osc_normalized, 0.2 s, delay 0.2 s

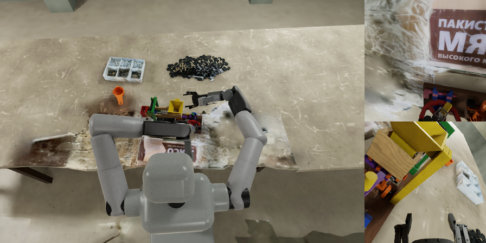R 598 -73 87, 17 91 -39, 78 12 62, 63. L 395 -112 108, 45 -31 -84, 17 95 -26, 16. Camera -122 -22 1145, 48 -1 -88, -5 -100 -1

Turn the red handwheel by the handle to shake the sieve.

[0.000, 0.000, 0.000, 0.000, 0.000, 0.000, -0.81, -0.004, -0.018, -0.027, 0.000, 0.000, 0.000, 0.75]
